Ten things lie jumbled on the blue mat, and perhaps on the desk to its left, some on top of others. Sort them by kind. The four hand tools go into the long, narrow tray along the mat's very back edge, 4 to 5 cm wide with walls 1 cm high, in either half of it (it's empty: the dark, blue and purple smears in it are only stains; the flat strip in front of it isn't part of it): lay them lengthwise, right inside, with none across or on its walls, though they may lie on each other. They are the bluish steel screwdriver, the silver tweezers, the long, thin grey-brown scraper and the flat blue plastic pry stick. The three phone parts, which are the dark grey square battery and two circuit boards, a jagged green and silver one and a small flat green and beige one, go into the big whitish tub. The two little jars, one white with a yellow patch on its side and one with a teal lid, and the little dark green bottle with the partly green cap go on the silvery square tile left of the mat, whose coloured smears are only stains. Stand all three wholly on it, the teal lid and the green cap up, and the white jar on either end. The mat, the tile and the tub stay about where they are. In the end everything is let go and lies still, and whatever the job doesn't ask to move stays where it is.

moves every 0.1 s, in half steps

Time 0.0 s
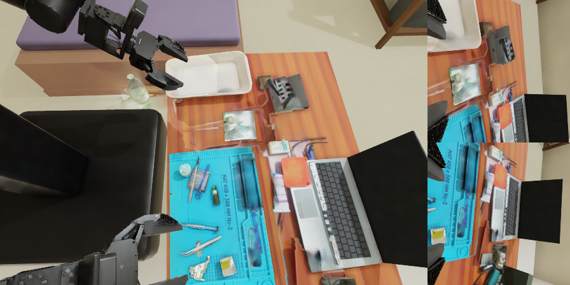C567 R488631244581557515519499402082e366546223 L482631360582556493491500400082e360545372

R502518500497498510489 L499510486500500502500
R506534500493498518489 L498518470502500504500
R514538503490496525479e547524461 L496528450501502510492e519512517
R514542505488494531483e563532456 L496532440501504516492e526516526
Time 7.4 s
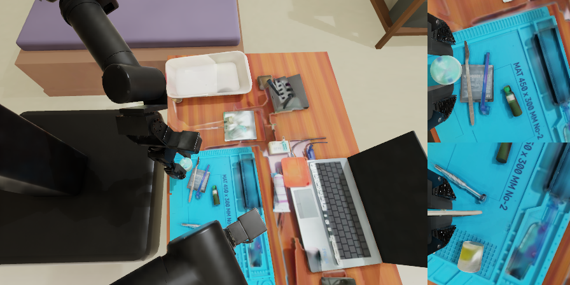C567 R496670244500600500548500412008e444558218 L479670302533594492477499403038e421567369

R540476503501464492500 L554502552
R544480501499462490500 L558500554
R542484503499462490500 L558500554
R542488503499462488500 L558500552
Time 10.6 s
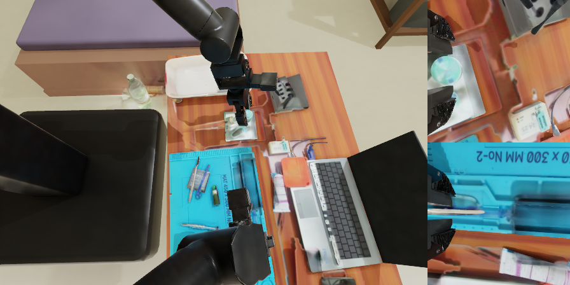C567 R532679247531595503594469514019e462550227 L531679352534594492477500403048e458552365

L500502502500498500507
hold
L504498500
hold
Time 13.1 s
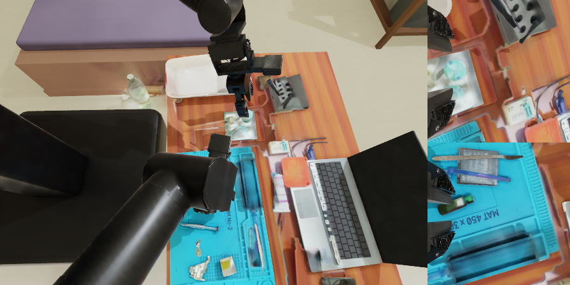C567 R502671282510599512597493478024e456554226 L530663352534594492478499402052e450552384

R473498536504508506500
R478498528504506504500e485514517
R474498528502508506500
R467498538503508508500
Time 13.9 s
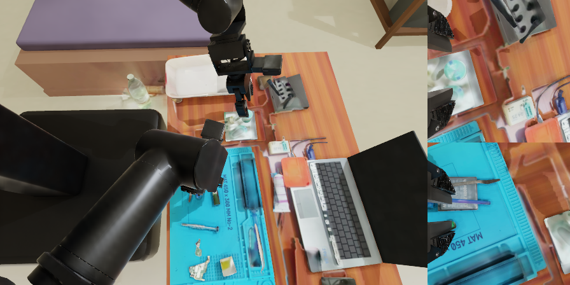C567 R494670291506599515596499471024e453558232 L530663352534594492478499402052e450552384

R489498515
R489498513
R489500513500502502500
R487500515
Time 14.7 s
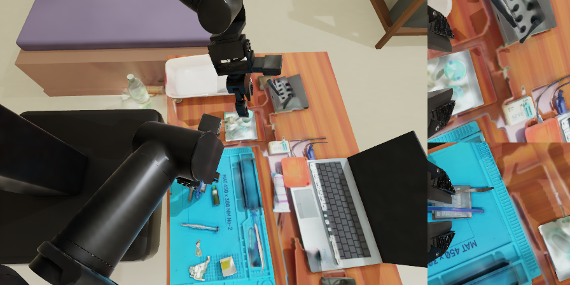C567 R491670295505599515595500470024e452559234 L530663352534594492478499402052e450552384

hold
R498516502500500500496
R498532504
R496542500500500500495
R496544496
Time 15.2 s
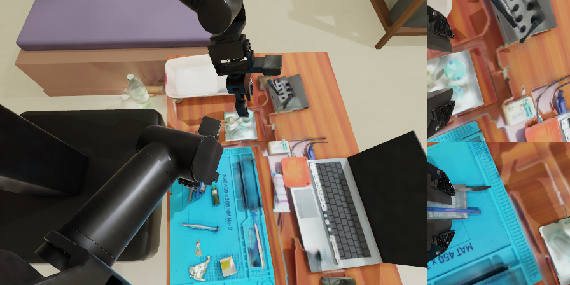C567 R491676296505599516595500470021e451559237 L530663352534594492478499402052e450552384

R498536494
R498526496
R498516498
R498508498
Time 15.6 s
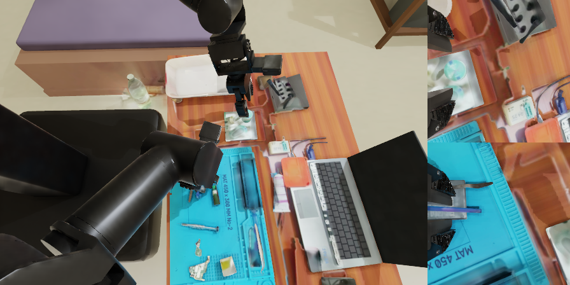C567 R491680295505599515595500469020e451560241 L530663352534594492478499402052e450552384

R498504498
hold
R498502502500500500488
R498500502500500500488
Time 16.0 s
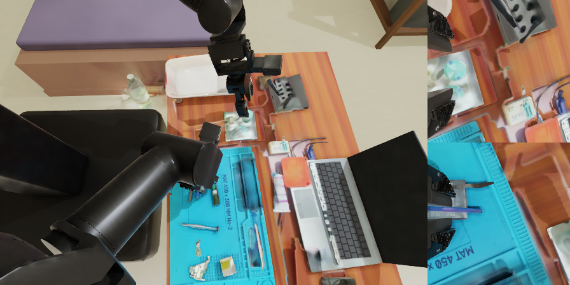C567 R491681295505599515595500469014e451560241 L530663352534594492478499402052e450552384

R498500502500500500491
hold
Re510494499
Re512494499
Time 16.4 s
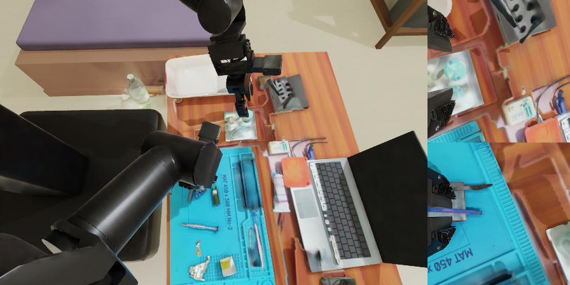C567 R491681296505599516595500469012e452559241 L530663352534594492478499402052e450552384

R504496496498498500504
R502494496
R500482500
R500472502
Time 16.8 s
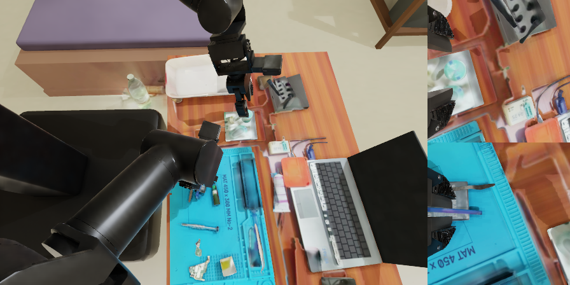C567 R491679294504599514595500470012e452559239 L530663352534594492478499402052e450552384

R502458504
R502448506
R501464508
R499486508
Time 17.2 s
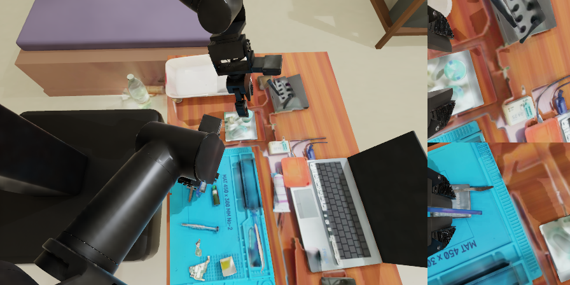C567 R492671295505599515595500470012e453558235 L530663352534594492478499402052e450552384

R496498502
R496500500
R496500502
R496500502
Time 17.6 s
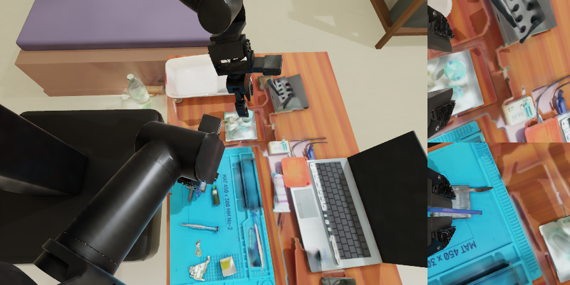C567 R491671295504599515595500470012e453558235 L530663352534594492478499402052e450552384

hold
hold
hold
R516500497500496496500
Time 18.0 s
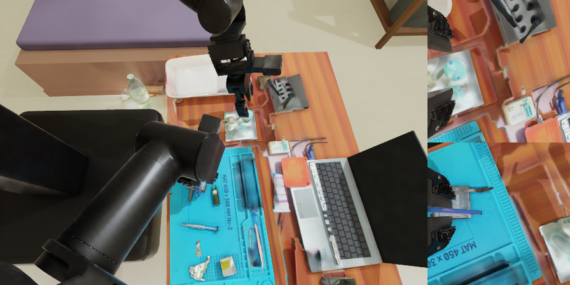C567 R491671295505599515595500470012e454558234 L530663352534594492478499402052e450552384

R533498492500492494500
R551498484501486490500
R562500478499480486500
R564500477497478484500
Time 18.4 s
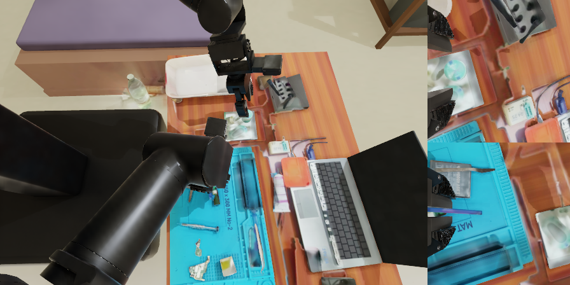C567 R502671293511598516598492481012e457555233 L530663352534594492478499402052e450552384

R562500480497478484500
R562500480497478484500
R564500479497478486500
R564500477497478486500
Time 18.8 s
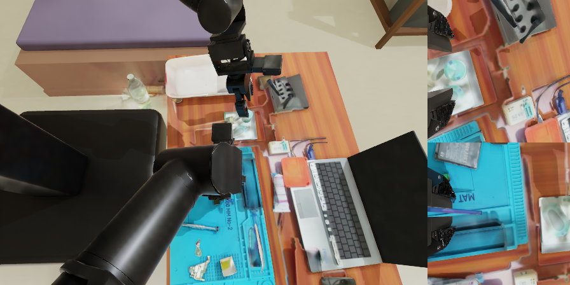C567 R514671290519597518598481497012e461552232 L530663352534594492478499402052e450552384

R564502477495480484500
R537504483497488490500
R531506490497490492500
R535506492499488492500
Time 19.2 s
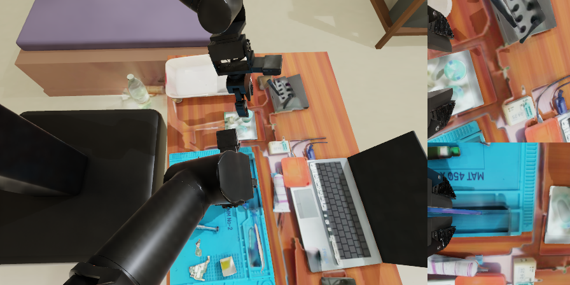C567 R523671287525595518596473507011e463551233 L530663352534594492478499402052e450552384

R537506489497488492500
R525504488496492494500
R514510497
R512514499
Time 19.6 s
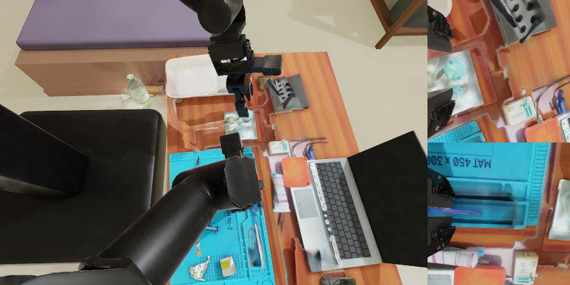C567 R528673286528594518595470512011e464551236 L530663352534594492478499402052e450552384

R512514495500498498500
R511514493
R504512494
R500512500
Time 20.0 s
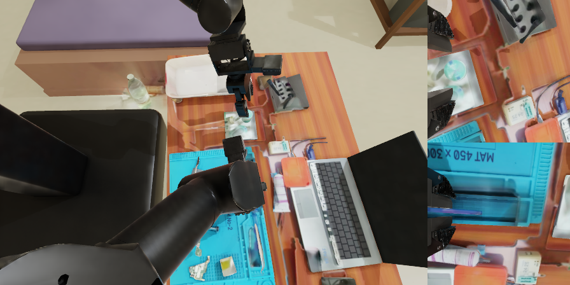C567 R530675285528594519594469513011e464551239 L530663352534594492478499402052e450552384

R498514500
R496514500
R498508498498500500514
R498504498498500500508
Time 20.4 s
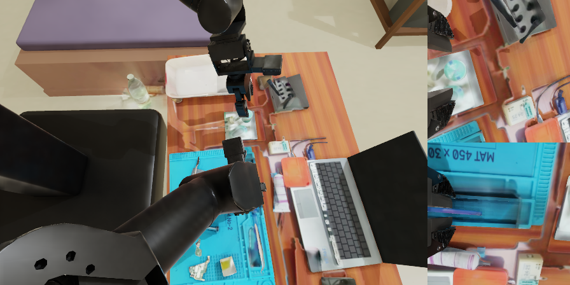C567 R530676285528594518594469513016e463552242 L530663352534594492478499402052e450552384

R498502500500500500505
hold
hold
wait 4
R500482500
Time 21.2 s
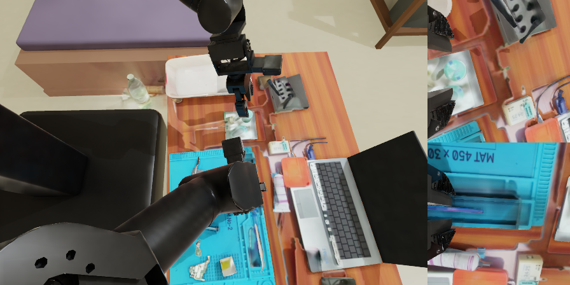C567 R529676284528594518594469513019e463551241 L530663352534594492478499402052e450552384

R498464500
R475464510502504506500
R448472524503508512500
R430486529505510514500
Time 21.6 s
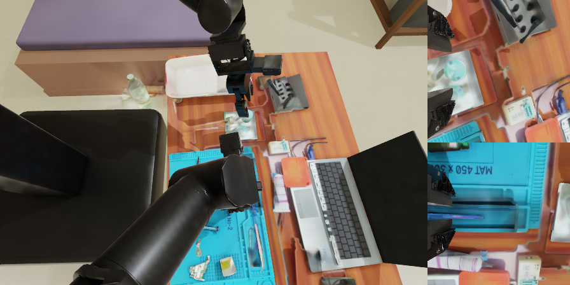C567 R523671285524596517596474508019e464550232 L530663352534594492478499402052e450552384

R428494523505512514500
R426498519503512514500
R430496519503512514500
R428496521503512514500
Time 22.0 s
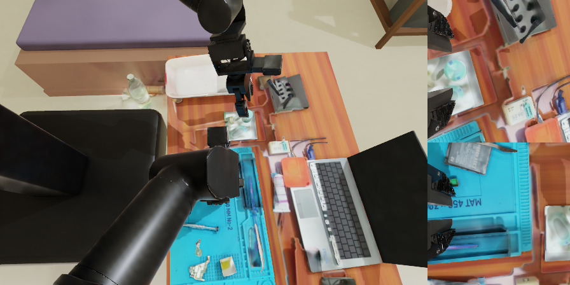C567 R509671288516597517599484499019e461552229 L530663352534594492478499402052e450552384

R430498519501512514500
R428500519501512514500
R430498519501512514500
R455498515501506508500
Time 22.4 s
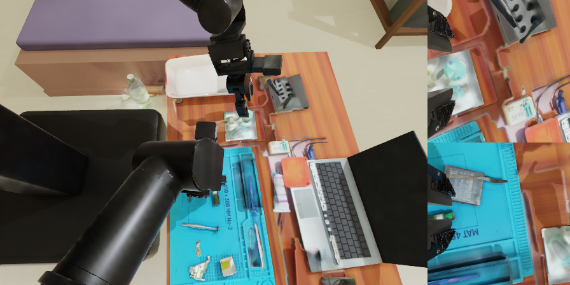C567 R496671290508598516599493491019e457554228 L530663352534594492478499402052e450552384

R465498512502506506500e480512499
R463498509501508508500
R455498513501508510500
R469498512502504506500
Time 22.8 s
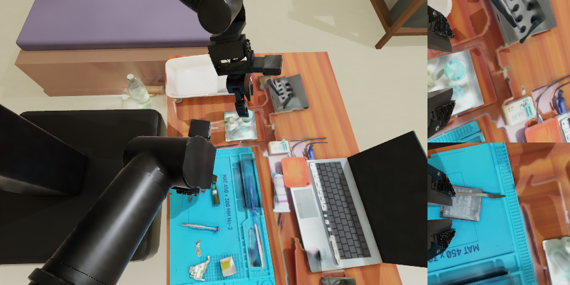C567 R489671291504599515599498486019e454556228 L530663352534594492478499402052e450552384

R477498510
R479498507500502502500
R480498505
R483498507
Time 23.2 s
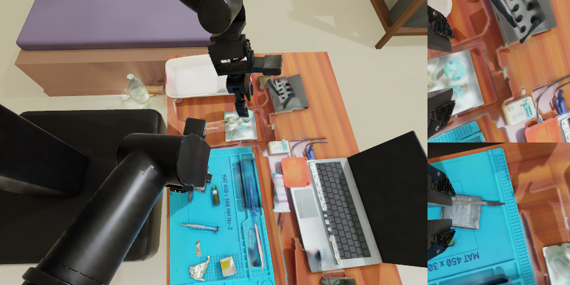C567 R486671292504599515599499485019e452557228 L530663352534594492478499402052e450552384

R483498509502502502500
R481498507
R484498505
R490500503
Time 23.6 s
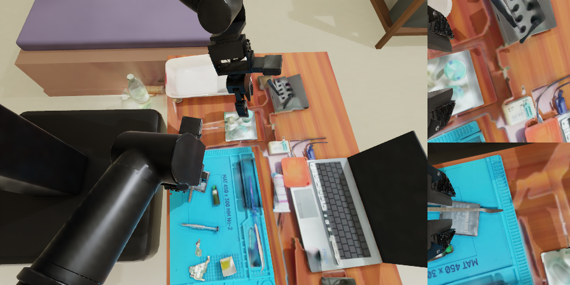C567 R483671293503599516599499484019e451558228 L530663352534594492478499402052e450552384

R496500502
hold
hold
R498496502500502502500
R496492502500504502500
